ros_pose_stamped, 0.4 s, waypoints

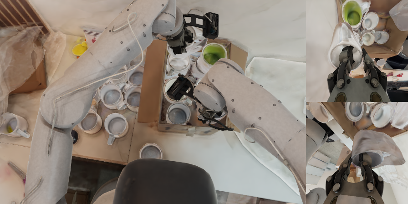R 359 -118 304, -10 -8 -99, 89 -46 -5, 21. L 555 -12 302, 4 -32 -95, -99 -14 0, 20. Camera 180 18 1228, 20 3 -98, 17 -99 0
right_pose: {position: {x: 0.3593, y: -0.1184, z: 0.3040}, orientation: {x: 0.851, y: 0.521, z: -0.062, w: 0.009}}
right_gripper: {position: 0.0206}
left_pose: {position: {x: 0.5553, y: -0.0117, z: 0.3022}, orientation: {x: 0.746, y: -0.646, z: 0.122, w: 0.108}}
left_gripper: {position: 0.0199}

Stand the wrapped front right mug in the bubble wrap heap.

right_pose: {position: {x: 0.2676, y: -0.2466, z: 0.2877}, orientation: {x: 0.757, y: 0.651, z: -0.061, w: 0.019}}
right_gripper: {position: 0.0000}
left_pose: {position: {x: 0.4196, y: -0.0293, z: 0.3024}, orientation: {x: 0.687, y: -0.708, z: 0.113, w: 0.120}}
left_gripper: {position: 0.0000}
